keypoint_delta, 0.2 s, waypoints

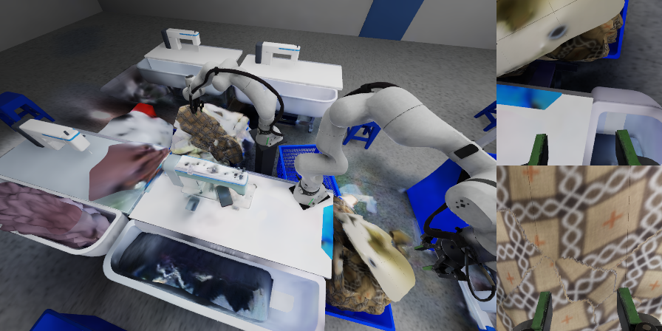R -460 1073 1408, 0 100 0, 72 0 70, 54. L 583 666 112, 0 100 0, -9 0 -100, 55. Camera 1078, 0 80 60, 100 0 0

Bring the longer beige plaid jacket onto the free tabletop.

R508527493497501497503501503 L500500500500500500500500500
